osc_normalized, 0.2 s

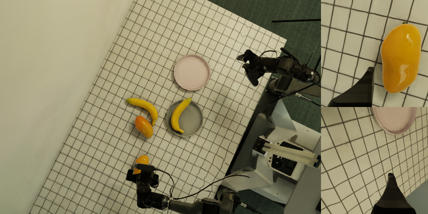R 228 -290 190, 56 -2 -83, 80 -25 55, 46. L 413 359 93, 22 -22 -95, -96 -23 -17, 91. Camera 433 118 1435, 3 -5 -100, -90 -44 0

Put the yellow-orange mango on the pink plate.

[0.000, 0.000, 0.000, 0.000, 0.000, 0.000, 0.07, 0.019, -0.021, -0.073, 0.003, -0.003, -0.007, -0.80]
